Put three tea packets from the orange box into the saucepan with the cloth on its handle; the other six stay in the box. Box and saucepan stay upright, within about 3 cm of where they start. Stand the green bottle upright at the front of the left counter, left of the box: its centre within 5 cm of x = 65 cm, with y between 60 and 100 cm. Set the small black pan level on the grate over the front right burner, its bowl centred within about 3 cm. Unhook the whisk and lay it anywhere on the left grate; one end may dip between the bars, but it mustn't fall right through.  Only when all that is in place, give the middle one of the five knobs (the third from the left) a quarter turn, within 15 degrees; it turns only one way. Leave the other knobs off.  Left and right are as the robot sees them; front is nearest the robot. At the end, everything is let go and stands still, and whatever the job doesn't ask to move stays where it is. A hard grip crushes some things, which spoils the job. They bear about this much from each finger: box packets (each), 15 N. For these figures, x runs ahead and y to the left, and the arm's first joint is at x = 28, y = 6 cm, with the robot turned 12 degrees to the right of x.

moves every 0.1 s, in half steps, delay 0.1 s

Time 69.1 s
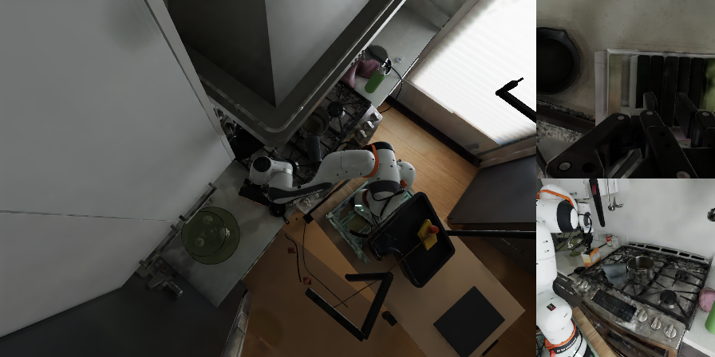C580 R481844290490598482407497536022e607752302

R475496502497508500500
R479492503497508500500
R480494504497508500500
R482496505496508499500
R485498505496506499500
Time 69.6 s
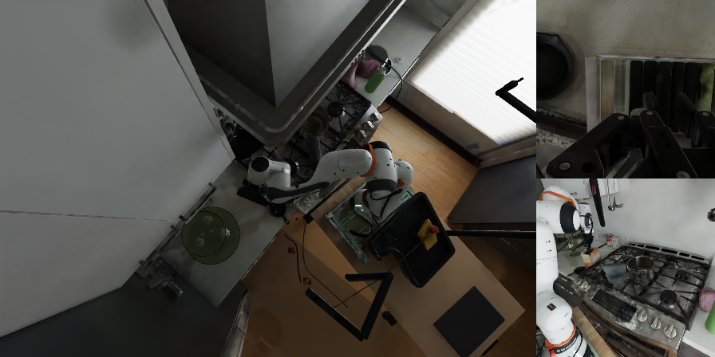C580 R480843290489598481408497538022e605753303

R487502502
R494504500
R500502497
R503500497
R504496498
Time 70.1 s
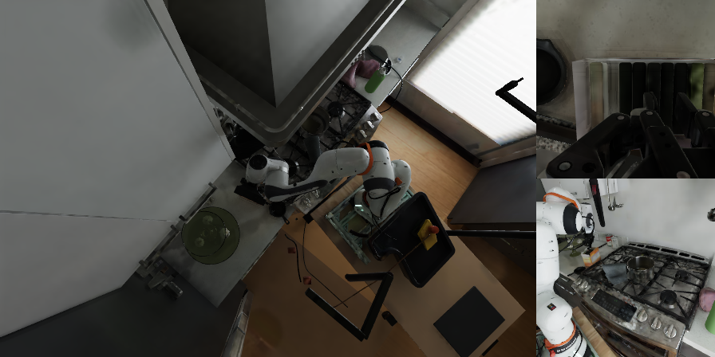C580 R478844291489597480408498540022e603754304

R504496498
R504498501
R504498501
R504498501
R504498501
R504498501
R504498501
R504498501
R504498501
R504500501
R504500501
R504500501
R504502501
R504502501
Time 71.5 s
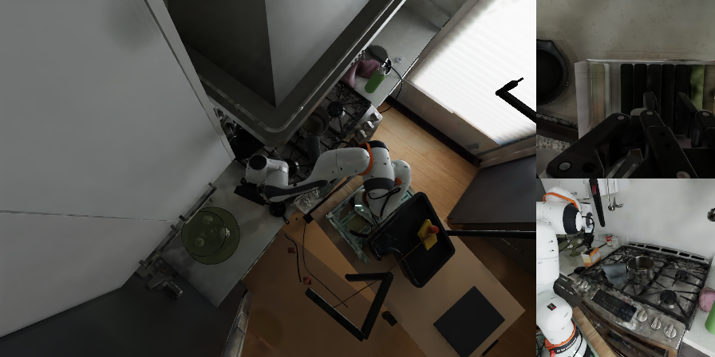C580 R478843290489597480408498540022e603754304

R504502501
R502502501
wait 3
R498506499
R498514496500500497500
R498520496
R497526495
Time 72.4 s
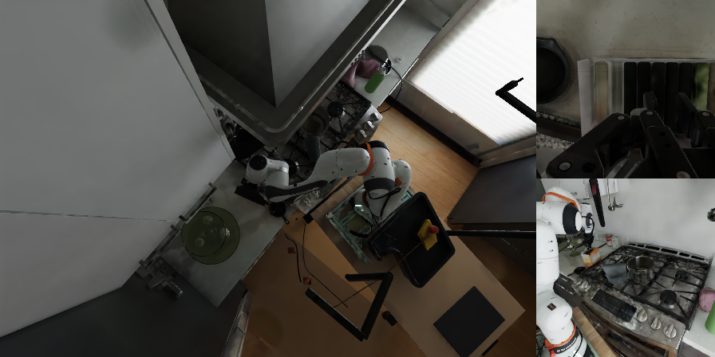C580 R479844290490598480408499539022e604754304

R494530495498500496500
R490532494
R487532494
R484530494
R484528494
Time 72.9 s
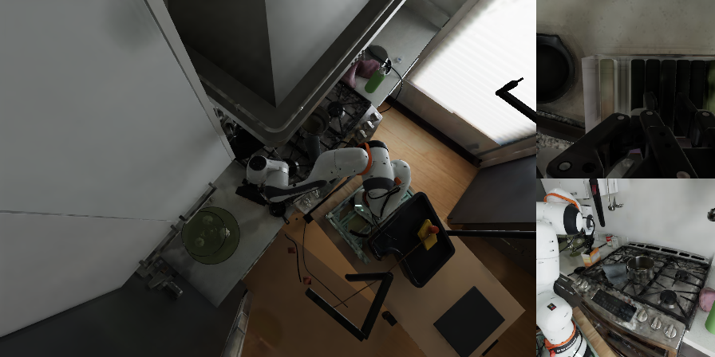C580 R480848290493598480408501539022e603755304

R481528494
R481528494
R481528494
R481526494
R481526494
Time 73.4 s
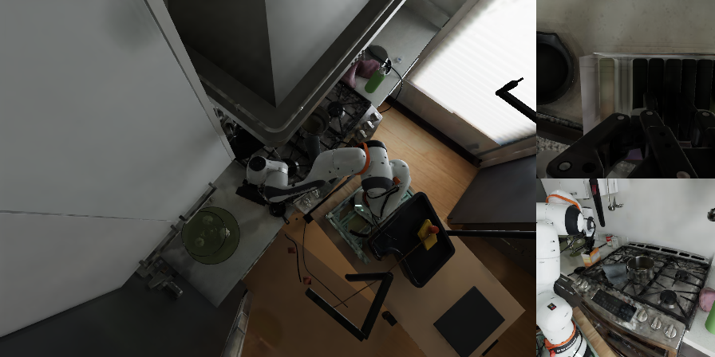C580 R480851290493598480408502539022e602755305

R482526493500500503485
R482526493500500503485
R485526492499500502488
R487526491
R488526492
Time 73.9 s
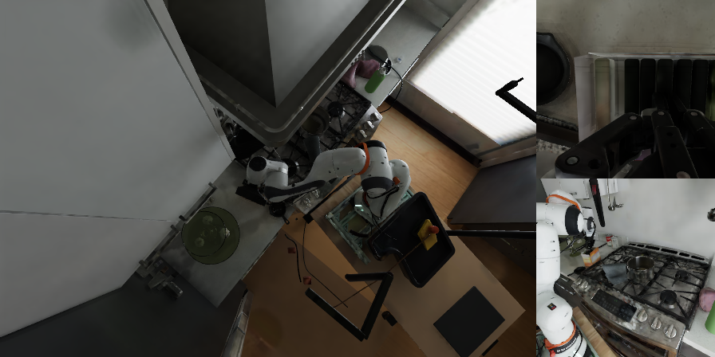C580 R480851291492598480408500539007e602755305

R488526492
R489526491
R489526491
R491526489
R491526489
R491526489
R492516491
R492508491
R492498491
R492486491
R495456490
R495426490499500502500
R497388492500500503500
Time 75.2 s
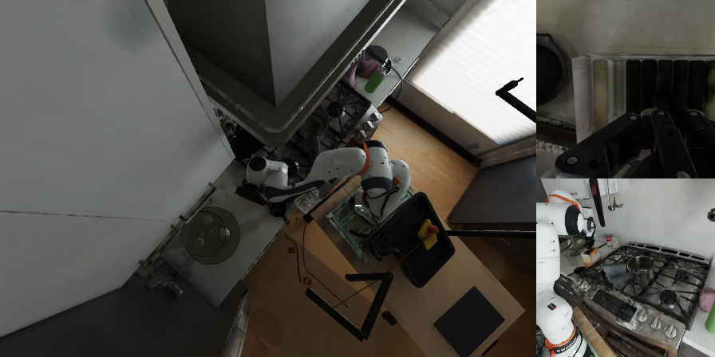C580 R479849291491598480408500539007e603755304

R498360490
R501350487499500504500
R502350486
R502382486
R501412487496500502500
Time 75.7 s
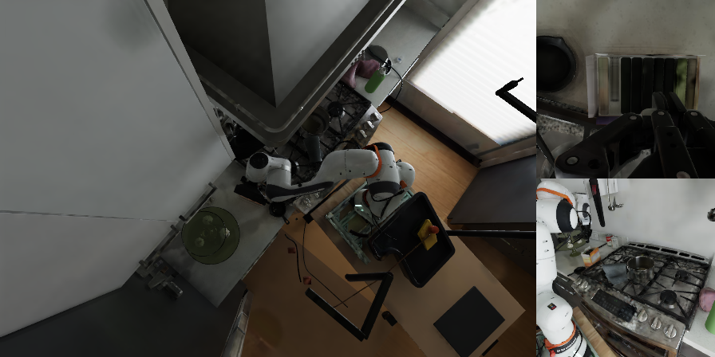C580 R479825291488598484408495539007e607751300

R498450487494500500500
R495474488493500499500
R496486486493502499500
R495488485493502499500
R493488486493500499500
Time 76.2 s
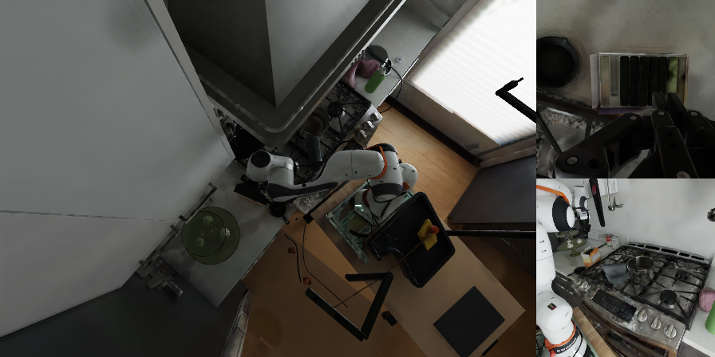C580 R480820291487598484408494539007e609750299

R493488486493500499500
R495490488493500499500
R494492492
R494498495
R494502498
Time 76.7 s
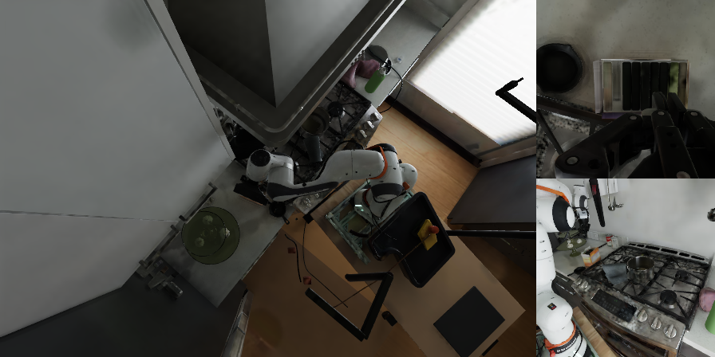C580 R479818290488597481408496540007e609750299

R497502500
hold
hold
hold
hold
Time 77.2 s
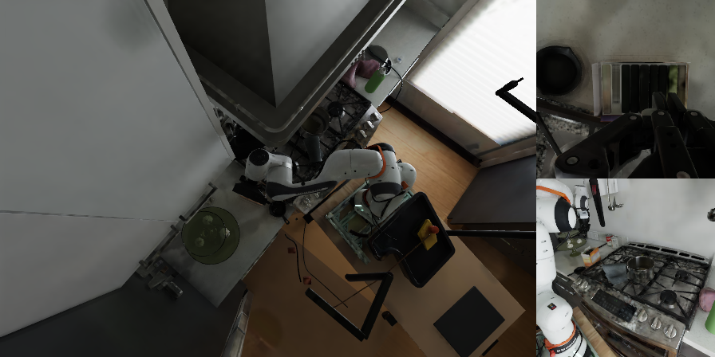C580 R479818289488597481408496539007e608751300

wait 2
R502518501501500498515
R502536501501500498515
R499572502500500497512
R497602503500500497500
R493620502500500497500
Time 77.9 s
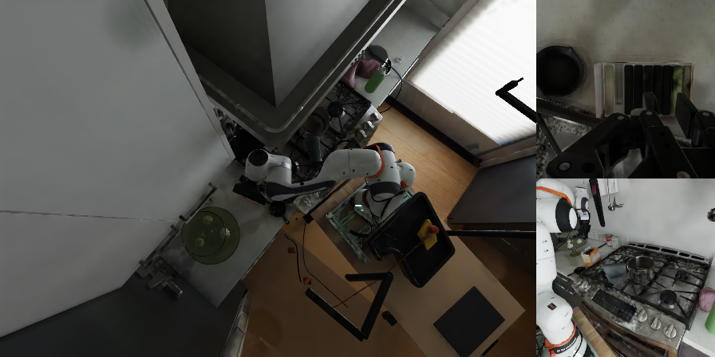C580 R479824289490597479408499540023e606752301

R493624505
R493602508503500500500
R494578510
R495554512507498501500
R496540510507498504500
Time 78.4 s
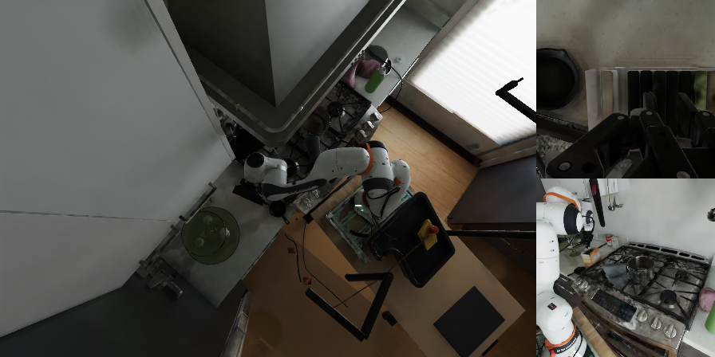C580 R478842288493597476409504540023e602755304

R496534510509498505500
R498534509509498505500
R499536510509496505500
R499536510509496505500
R498534511509496505500
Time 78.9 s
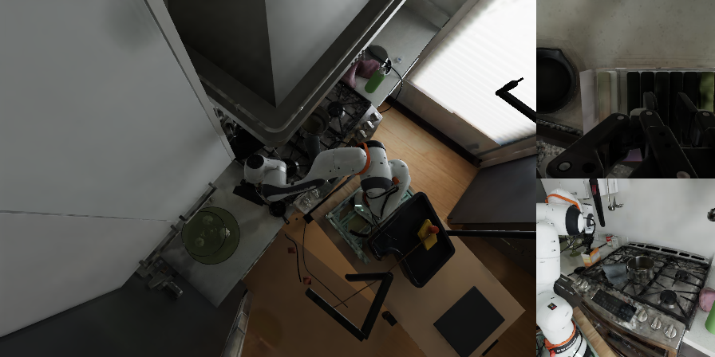C580 R478846288493597476409504541023e601756305

R498532511509496505500
R498532511509496505500
R498532511507496504500
R498532511507496504500
R498532511509496505500
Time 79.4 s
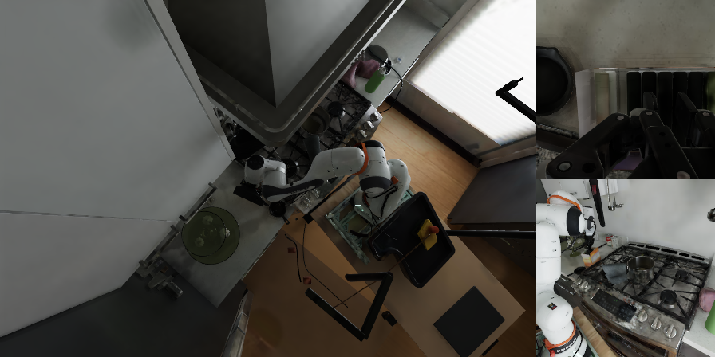C580 R478850288493597476409504541023e600756305

R498530511509496505500
R499530510509496505500
R499524510509496505500
R499522510509496505500
R501520508509496502500
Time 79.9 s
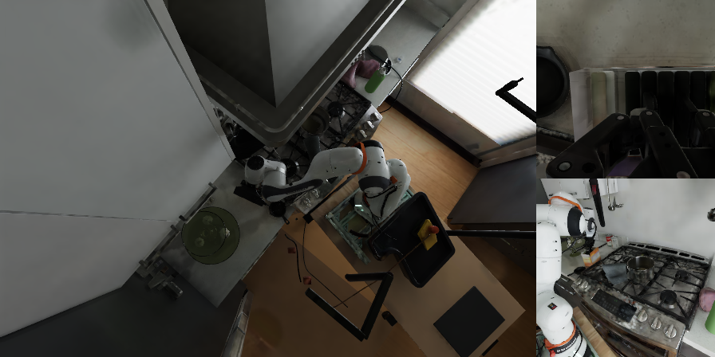C580 R478852288492597476409503541023e600757305

R501520508509496502500
R501520508509496502500
R501520508509496502500
R503520508507496501500
R503520508506496502500
R503520508506496502500
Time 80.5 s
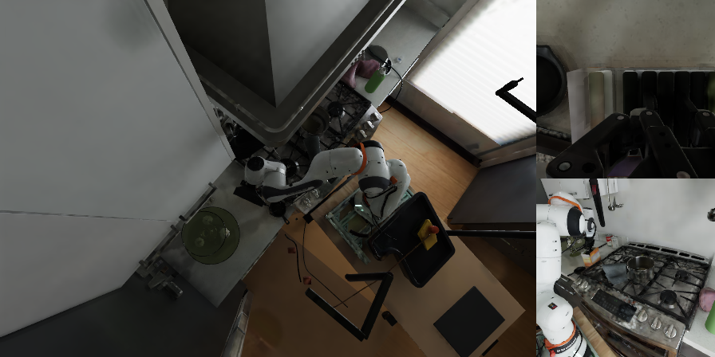C580 R477852289492597477409502541023e600757305

R503520508506496502500
R505520507506496502500
R508520507
R509520505
R510520506
R510520506
R510520506504498498485
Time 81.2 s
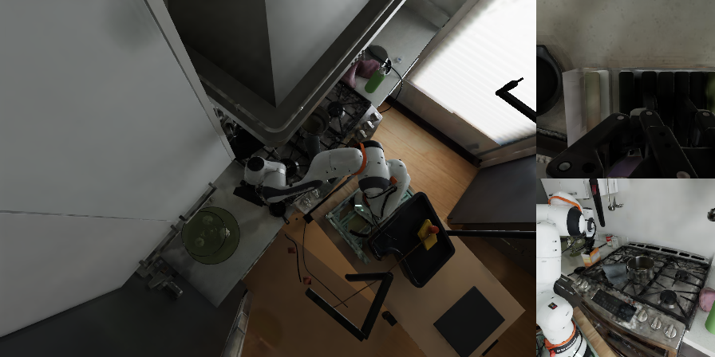C580 R477852289491597478409501541023e600757305

R510520506504498498485
R510520506504498498488
R510520506
R510520506
R510520506
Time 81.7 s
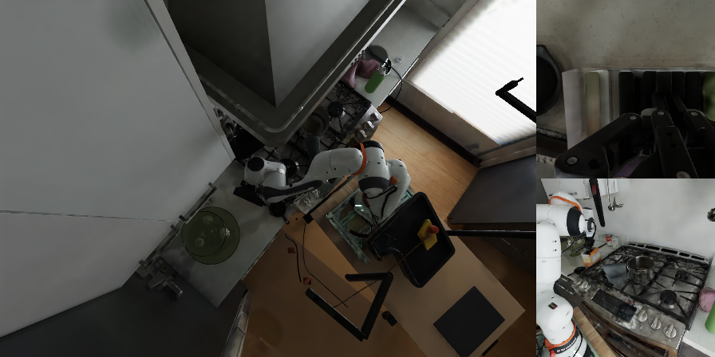C580 R477852289491597478409501541008e600757305

R510520506
R510520506
R510520506
R510520506
R510520506
R510520506
R510520506
R510520506
R510520506
R510520506
R510520506
R510520506
R510520506
R509514505
R509508505
R509502505
R507496504
R507490504
R507484504
R507478504
R506474502
R505458504
R506442505
R506416505
R509396505504498501500
R510382501
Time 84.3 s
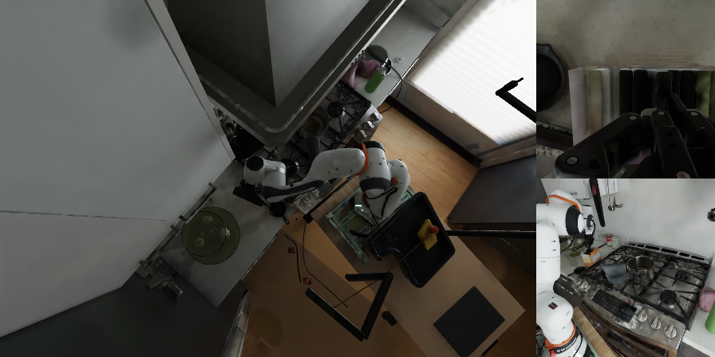C580 R477844289491597479408500540008e601756303

R511378499
R512378495
R511382494499500502500
R509402492
R509422492
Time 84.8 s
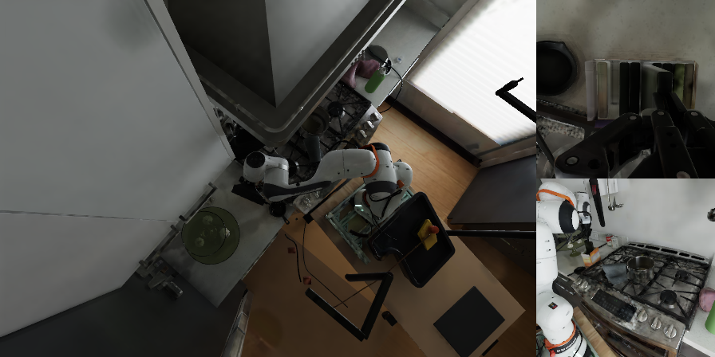C580 R478825290490598482408498539008e605753301

R509450492
R507470492
R507482492
R505484491
R505484491
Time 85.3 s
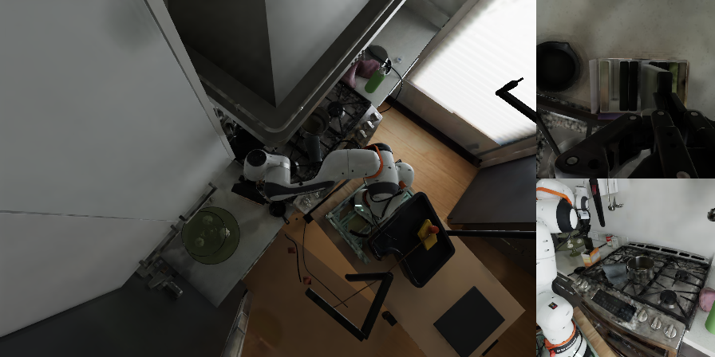C580 R478820290490598482408497539008e606752300

R505484491
R504486493
R503488497
R501494498
hold
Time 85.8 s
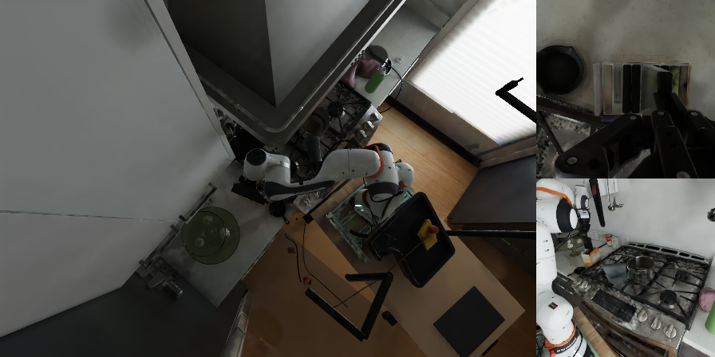C580 R478818289490597480408499539008e606752300

hold
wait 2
R518496500500504500500
R534490498500506500500
R582478494500512500500
R626468496503518500500
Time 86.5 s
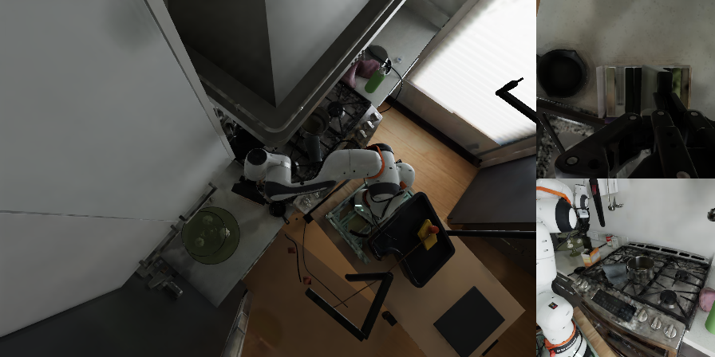C580 R480817287490597478409500541008e611749297

R667460510504518501500
R693458525507518501500
R704468556510508501500
R705478581509500502500
R695488602507492501500
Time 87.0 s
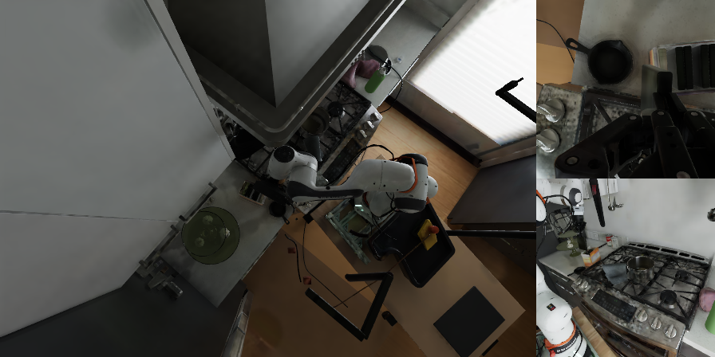C580 R506807289490597478412502548008e631742286

R685496611504488501500
R666500623503486503500
R649502630503484503500
R625502643502486501500
R606502656502488501500
